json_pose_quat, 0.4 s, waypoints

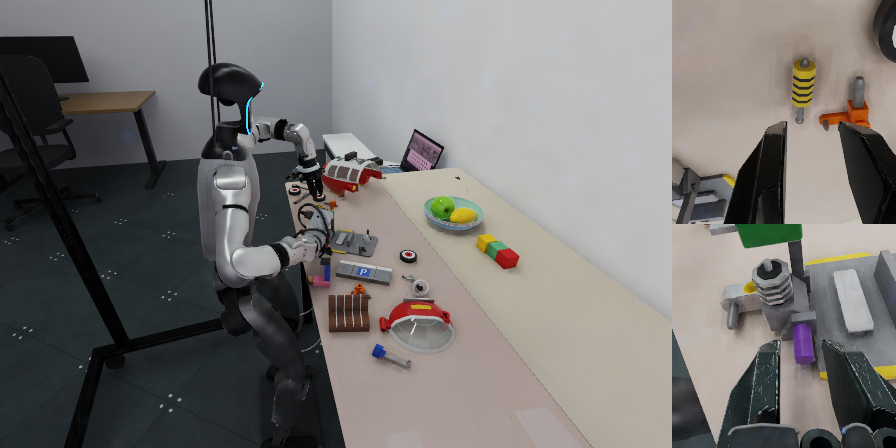R 216 -59 42, 41 80 -43, 84 -52 -17, 21. L 249 192 56, 21 -16 -96, 71 70 3, 27. Camera 69 -845 587, 20 83 -53, 97 -23 0
{"right": {"position": [0.216, -0.059, 0.042], "rotation": [0.320, -0.759, -0.371, -0.429], "gripper": 0.021}, "left": {"position": [0.249, 0.192, 0.056], "rotation": [0.128, 0.385, 0.914, -0.036], "gripper": 0.027}}

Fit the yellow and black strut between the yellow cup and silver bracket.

{"right": {"position": [0.216, -0.059, 0.043], "rotation": [0.320, -0.758, -0.371, -0.430], "gripper": 0.022}, "left": {"position": [0.253, 0.184, 0.015], "rotation": [0.122, 0.384, 0.915, -0.032], "gripper": 0.028}}
